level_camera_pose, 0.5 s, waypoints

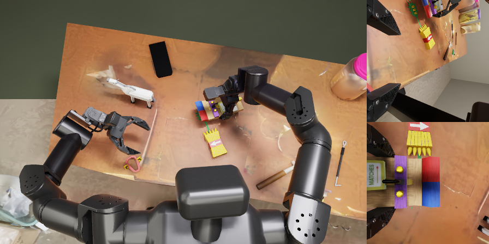R 165 1274 498, -24 97 -8, -31 0 95, 92. L -137 1186 317, 81 50 -29, -34 0 -94, 99. Camera 1315, 1 95 32, 100 -1 0
R541819375476597492469500595092 L466797329581550471466500406099

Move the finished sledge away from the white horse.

R543818376477597491466500594050 L466797329581550470466500406100
